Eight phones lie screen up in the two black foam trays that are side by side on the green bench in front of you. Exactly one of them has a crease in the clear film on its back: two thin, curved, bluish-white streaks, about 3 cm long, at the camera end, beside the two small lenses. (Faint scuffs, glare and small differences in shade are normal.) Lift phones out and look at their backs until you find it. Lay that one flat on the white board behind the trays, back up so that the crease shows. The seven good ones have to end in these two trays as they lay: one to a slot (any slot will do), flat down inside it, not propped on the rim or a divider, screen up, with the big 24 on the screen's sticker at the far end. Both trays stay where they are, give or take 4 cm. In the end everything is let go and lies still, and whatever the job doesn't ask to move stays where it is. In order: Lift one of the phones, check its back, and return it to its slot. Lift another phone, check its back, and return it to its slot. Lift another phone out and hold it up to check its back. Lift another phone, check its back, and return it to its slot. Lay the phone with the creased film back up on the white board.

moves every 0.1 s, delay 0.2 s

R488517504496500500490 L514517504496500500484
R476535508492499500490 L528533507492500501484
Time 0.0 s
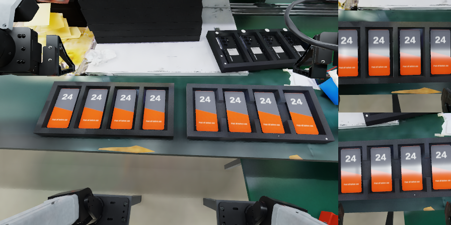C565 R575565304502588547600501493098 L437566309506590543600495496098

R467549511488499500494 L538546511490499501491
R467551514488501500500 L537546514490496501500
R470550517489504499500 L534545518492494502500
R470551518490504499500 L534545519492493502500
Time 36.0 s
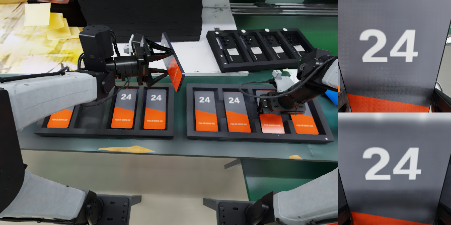C565 R591636315499600509600501497078 L500590337595514529513401506078

R500505494492501498490 L517469511509496478490
R501504494494501498490 L515468512509494478490
R501503494495501499514 L508470509509494483490
R501503495496501498505 L502470506509494488490
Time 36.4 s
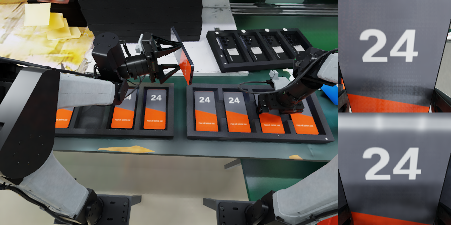C565 R591638315499600502600501498078 L507588340596497528495400505078

R501502496496501498500 L497470505509495492490
R501502496496501498495 L496474505509495494490
R500502496497501499500 L496479505508495495490
R499501496497501500500 L497481505507495496490
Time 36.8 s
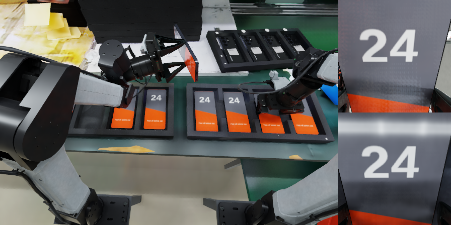C565 R591638315500600502600500497083 L510586340595488529486401505078

R499501496 L497484504506496497490
R499485498 L497488503505497498490
R498470501 L498492501503498499490
R496452504500501502515 L500495500
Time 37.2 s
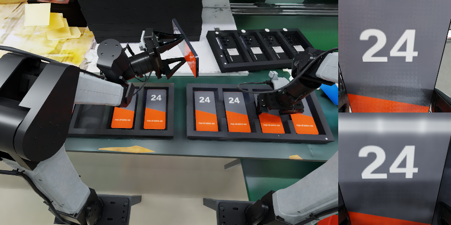C565 R591638314501600500600499497083 L509582341594484531484401500078

R494440503501501503515 L500497499
R483440500503502511509 L500497499
R472443497503502517500 L500498499
R462454497504502524500 L500498499
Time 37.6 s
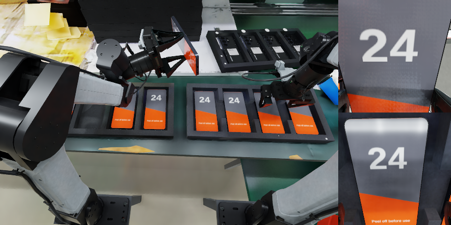C565 R592627317501600499600499496097 L509581342593483532483402498078

R458462497504502528500 L500498499
R456466499505502531500 L500498499
R455466502506503532500
R455466505508503532500
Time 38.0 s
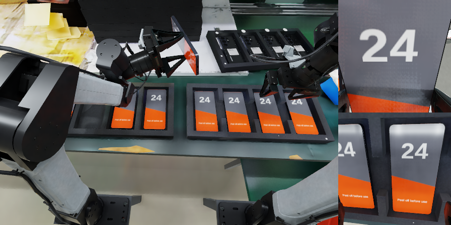C565 R584615319483599502598517495097 L509581342593483532483402498078

R456466505508503532500
R457466506508504532500 L500502500
R458464508508504532500 L500502500
R458462509508504533500 L500502500
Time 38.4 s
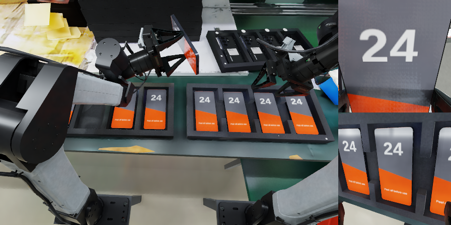C565 R572608320458590507590542494097 L509580342593483532483402497078

R458461509508504533500
R458461509508504533500
R459462509508504533500
R457462509508504534500
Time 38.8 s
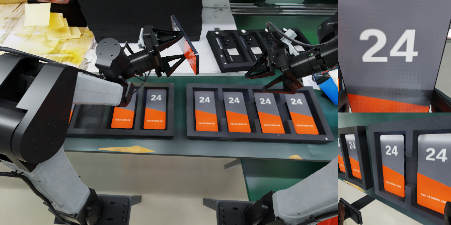C565 R562601322436576514576565494097 L509580342593483532483402497078

R456462508508503534500
R458461508509504534500
R460458510511504533500
R459456511512504533500
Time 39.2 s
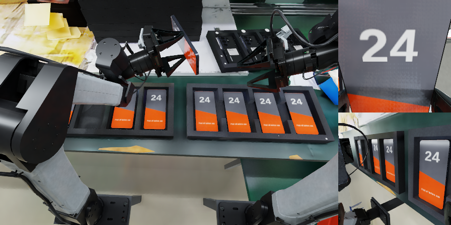C565 R550595325419556518555583494097 L509581342593483532483402498078

R457453512513504532500
R454458514512504527500
R453464516512502521500
R455469520512501515500
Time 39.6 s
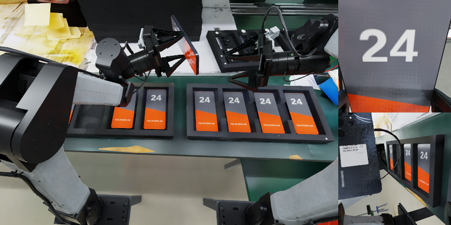C565 R537590327408532524532595493097 L509581342593483532483401498078

R455475522511500511500
R467477516510500508500
R480475511511500505500
R496474508512501503500
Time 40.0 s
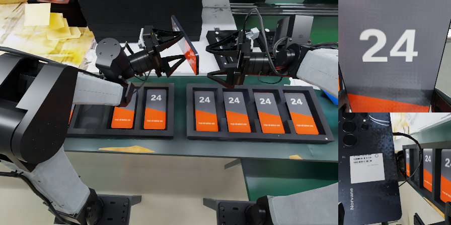C565 R523589331406521526520598493097 L509581342593483532483401498078

R503477504511501502500
R502481500510500502500
R502483499509500501500
R502484498509500501500
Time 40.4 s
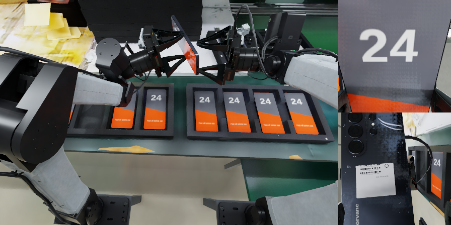C565 R519587333405518526517598495097 L509581342593483532483401498078

R502487498508499501500
R502491498506499501500
R501496499503499500500
R500499498
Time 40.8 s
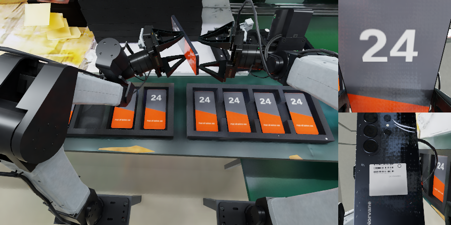C565 R519583334405516528517599501097 L509581342593483532483401498078

R500500497
R499500497
R500500498
hold
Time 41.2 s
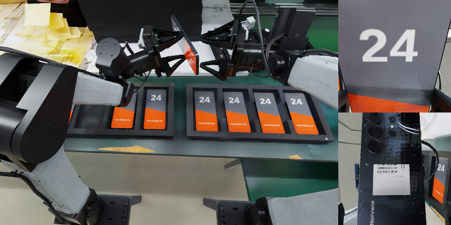C565 R519583334405515528517599503097 L509581342593483532483401498078

hold
hold
hold
hold
